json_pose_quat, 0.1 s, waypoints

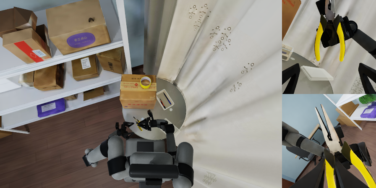R 249 66 208, -6 100 -7, 64 -1 -76, 14. L 229 117 136, 25 -89 39, -89 -4 46, 89. Camera 75 49 1333, 35 0 -94, 1 -100 0
{"right": {"position": [0.249, 0.066, 0.208], "rotation": [0.649, -0.678, -0.271, -0.213], "gripper": 0.014}, "left": {"position": [0.229, 0.117, 0.136], "rotation": [0.660, 0.511, -0.209, 0.510], "gripper": 0.089}}

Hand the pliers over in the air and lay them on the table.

{"right": {"position": [0.250, 0.063, 0.208], "rotation": [0.653, -0.674, -0.271, -0.214], "gripper": 0.000}, "left": {"position": [0.238, 0.085, 0.152], "rotation": [0.663, 0.507, -0.213, 0.508]}}
